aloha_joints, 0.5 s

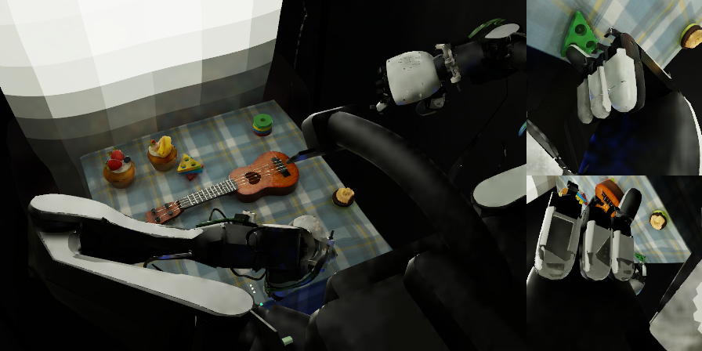R joints -27 -27 75 -90 62 -16, 414 -367 153, 1 0 -100, -45 -90 -1, 58, tips 40 116 72, 44 36 85, 26 79 3, 39 82 -12, 57 74 -22. L joints 28 -84 25 69 53 21, 212 2 30, -12 34 -93, 44 -83 -36, 41, tips 23 -106 82, 23 -43 87, 19 -76 14, 35 -75 4, 52 -75 -7. Camera -245 248 857, 62 -29 -73, -42 -91 0
[0.480, -1.463, 0.432, 1.212, 0.920, 0.368, 0.44, 0.023, -0.106, 0.082, 0.023, -0.043, 0.087, 0.019, -0.076, 0.014, 0.035, -0.075, 0.004, 0.052, -0.075, -0.007, -0.465, -0.476, 1.312, -1.568, 1.084, -0.285, 0.62, 0.040, 0.116, 0.072, 0.044, 0.036, 0.085, 0.026, 0.079, 0.003, 0.039, 0.082, -0.012, 0.057, 0.074, -0.022]

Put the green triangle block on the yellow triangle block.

[0.451, -1.425, 0.381, 1.183, 0.945, 0.334, 0.62, 0.023, -0.106, 0.082, 0.023, -0.043, 0.087, 0.019, -0.076, 0.014, 0.035, -0.075, 0.004, 0.052, -0.075, -0.007, -0.465, -0.476, 1.312, -1.568, 1.084, -0.285, 0.65, 0.040, 0.116, 0.072, 0.044, 0.037, 0.085, 0.026, 0.079, 0.003, 0.039, 0.082, -0.012, 0.057, 0.074, -0.022]
